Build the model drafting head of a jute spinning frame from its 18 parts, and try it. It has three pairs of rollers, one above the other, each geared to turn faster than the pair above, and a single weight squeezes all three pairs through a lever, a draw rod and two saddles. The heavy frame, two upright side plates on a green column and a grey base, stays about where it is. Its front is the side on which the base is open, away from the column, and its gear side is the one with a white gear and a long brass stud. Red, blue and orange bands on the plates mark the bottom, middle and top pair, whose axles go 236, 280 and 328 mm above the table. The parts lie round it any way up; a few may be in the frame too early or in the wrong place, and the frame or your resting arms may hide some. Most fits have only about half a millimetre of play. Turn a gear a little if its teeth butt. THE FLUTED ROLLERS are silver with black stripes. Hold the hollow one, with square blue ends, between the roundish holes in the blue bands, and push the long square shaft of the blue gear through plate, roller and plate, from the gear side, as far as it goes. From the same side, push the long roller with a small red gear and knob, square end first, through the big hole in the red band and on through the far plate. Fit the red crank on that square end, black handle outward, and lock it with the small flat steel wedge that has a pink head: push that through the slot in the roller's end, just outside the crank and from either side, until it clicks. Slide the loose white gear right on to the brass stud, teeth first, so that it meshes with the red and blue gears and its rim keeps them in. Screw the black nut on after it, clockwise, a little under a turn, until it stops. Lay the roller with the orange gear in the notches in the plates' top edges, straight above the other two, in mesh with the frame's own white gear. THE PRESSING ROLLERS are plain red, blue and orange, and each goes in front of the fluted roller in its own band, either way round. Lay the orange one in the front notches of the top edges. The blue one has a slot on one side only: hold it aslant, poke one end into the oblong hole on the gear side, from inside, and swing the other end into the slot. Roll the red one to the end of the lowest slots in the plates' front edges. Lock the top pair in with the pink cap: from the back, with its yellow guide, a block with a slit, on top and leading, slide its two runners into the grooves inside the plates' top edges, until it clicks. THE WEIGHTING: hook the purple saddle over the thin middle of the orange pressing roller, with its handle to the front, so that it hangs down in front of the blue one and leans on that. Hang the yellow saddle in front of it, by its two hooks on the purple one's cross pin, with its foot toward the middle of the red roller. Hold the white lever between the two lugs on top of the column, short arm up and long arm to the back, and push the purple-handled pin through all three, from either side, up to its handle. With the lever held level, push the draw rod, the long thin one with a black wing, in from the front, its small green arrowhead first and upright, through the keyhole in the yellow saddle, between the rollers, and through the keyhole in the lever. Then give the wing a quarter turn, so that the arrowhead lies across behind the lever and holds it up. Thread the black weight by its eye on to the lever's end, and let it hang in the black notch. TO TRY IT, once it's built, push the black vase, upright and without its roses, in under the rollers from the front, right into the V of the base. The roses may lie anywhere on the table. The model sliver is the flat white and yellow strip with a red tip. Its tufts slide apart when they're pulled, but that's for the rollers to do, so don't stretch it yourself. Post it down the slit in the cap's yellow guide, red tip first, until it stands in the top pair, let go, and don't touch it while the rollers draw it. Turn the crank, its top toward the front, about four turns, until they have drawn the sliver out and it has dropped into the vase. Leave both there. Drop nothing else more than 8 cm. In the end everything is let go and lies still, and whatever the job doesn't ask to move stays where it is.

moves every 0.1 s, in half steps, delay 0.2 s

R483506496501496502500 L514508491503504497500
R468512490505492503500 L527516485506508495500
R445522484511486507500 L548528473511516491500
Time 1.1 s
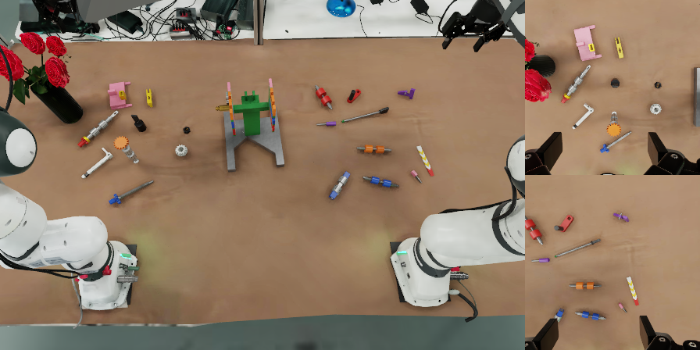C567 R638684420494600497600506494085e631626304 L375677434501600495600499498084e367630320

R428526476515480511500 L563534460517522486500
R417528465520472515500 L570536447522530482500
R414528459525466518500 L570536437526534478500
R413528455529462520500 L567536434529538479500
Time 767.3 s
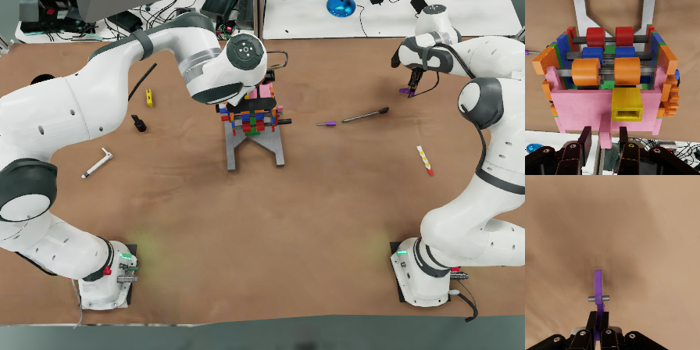C567 R655779461517598487552502585009e642663360 L490698406498588547400502492029e387630312

R455394449510472481492 L493432464487476490522
R443402435512468477492 L489442471483468486521
R437412427515468474492 L486454477483464483509
R444428427516472476492 L487470485483466483500
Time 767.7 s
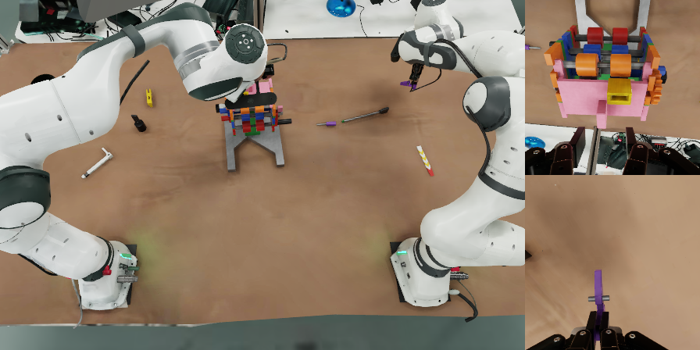C567 R649765460524597493543496590009e639654354 L487689402495589546401503484051e386630309

R445440424515476477492 L486484493483468483500
R446446425515476480492 L483492498483468483500
R443448428516476482492 L483494501484466484500
R458460444514482486492 L489496499486474486500
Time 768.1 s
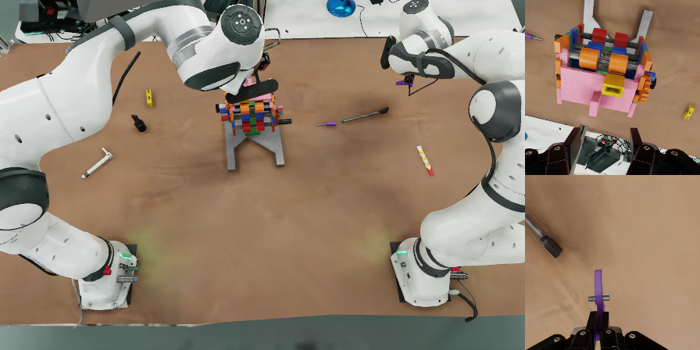C567 R639756452535594503528487595009e633643343 L484685402494591541405507469051e386629309

R456460441514484486492 L490498498486474486500
R451460442514484486492 L488500502486472486500
R443456438517482486492 L483500504484468484500
R454462447514484488492 L490500503488476486500
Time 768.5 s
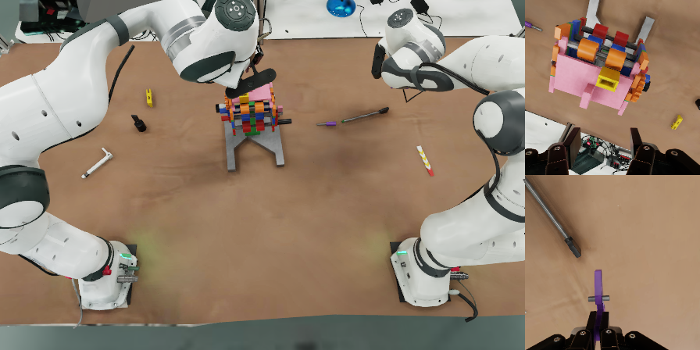C567 R631751445542590510517481597009e629637334 L480684403492593537411510456051e385629310

R451462444514484488492 L488504505487476485500
R450460443514484488492 L484506506486472486500
R442460439515482487492 L478506508486468486500
R454466447514486491492 L485504504487474487500
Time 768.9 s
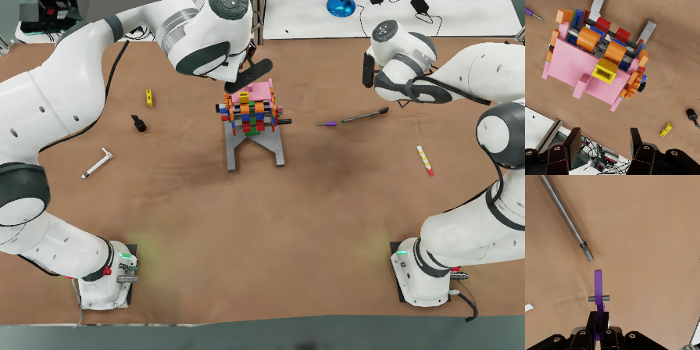C567 R622746439546587518507476597009e626633326 L476685405491594533417512445051e385629310

R454464445515484490492 L484506508488474486500
R453462443515482487492 L481510511487472485500
R446462438517478483492 L475512513486468486500
R437460433517478483492 L468516518486466486500
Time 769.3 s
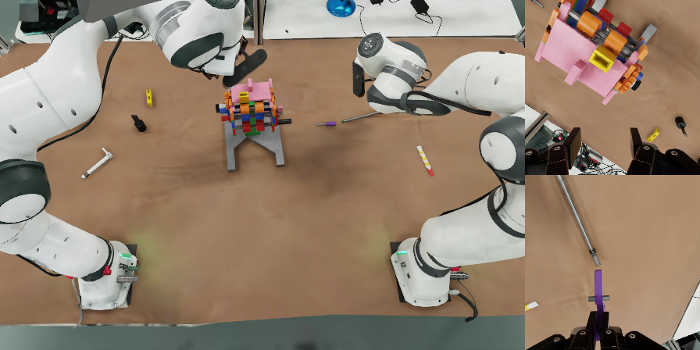C567 R613742432549583526497471596009e623630319 L472685407491595530426513435051e384629311

R436460429516480484492 L468518518486464486500
R438456429516482484492 L470520520486464486500
R462464445512488490492 L483518511488474486500
R462464448514486488492 L486520512488474486500
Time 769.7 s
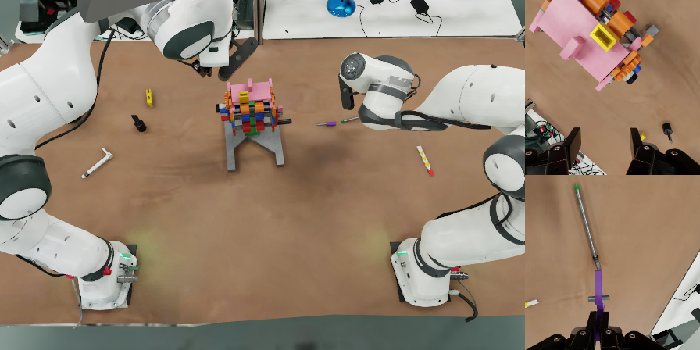C567 R601738424552577537484467593009e620628312 L464687411489596525438513423051e383630312

R459466448516482484492 L485524513487472487500
R449464441516478482492 L480526517486466486500
R438464435517478483492 L478530521486464486500
R437462433517480483492 L479530522486464486500
